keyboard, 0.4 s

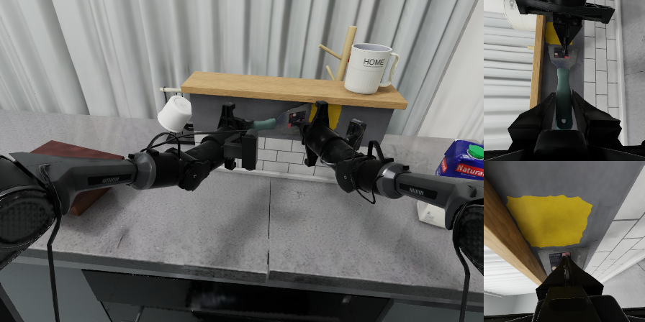R 157 311 607, -30 2 95, 0 100 -2, 0. L 20 306 567, 56 8 82, 2 99 -11, 27. Camera 503, 1 58 82, 100 -2 0

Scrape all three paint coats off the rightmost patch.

R> d34 s4 e3 L> d33 f1 w4 e4 x11
